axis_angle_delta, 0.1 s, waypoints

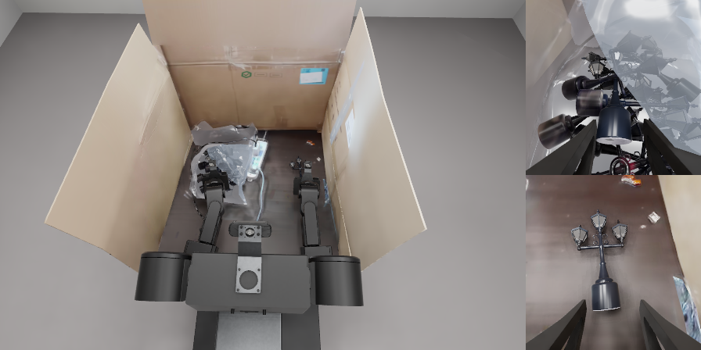R 481 -193 51, 68 -3 -73, -4 -100 0, 52. L 507 179 58, 82 12 -56, 15 -99 0, 46. Camera -139 -39 1207, 49 2 -87, 2 -100 -1

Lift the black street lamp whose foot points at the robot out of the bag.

right position: -0.4 0.1 1.2; rotation: 0.69 -0.47 0.55 0.2; gripper: 5.3
left position: 0.1 0.3 -0.3; rotation: 0.97 0.22 0.01 0.8; gripper: 4.6
